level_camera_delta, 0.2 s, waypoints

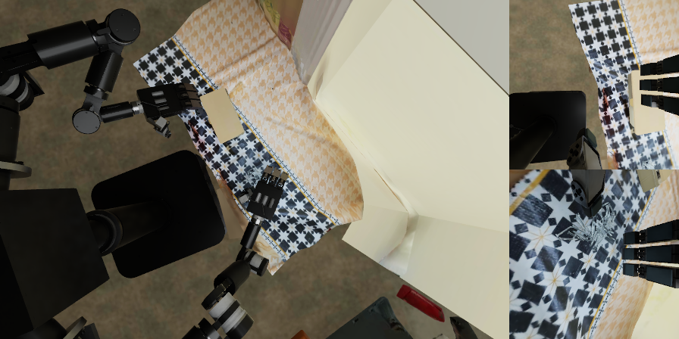R 29 1150 -12, 1 100 4, -87 3 -49, 74, tips -112 -55 137, -130 -138 137, -105 -157 137, -80 -176 130. L -301 1039 225, -31 92 -22, 43 34 83, 114, tips -113 42 144, -161 173 125, -135 195 125, -108 213 118. Camera 1200, 0 100 4, 100 0 0

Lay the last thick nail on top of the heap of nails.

R495467489500500500522t500506503i487485499m487484498r488484498 L501499498500500501500t500500500i500500500m500500500r500500499
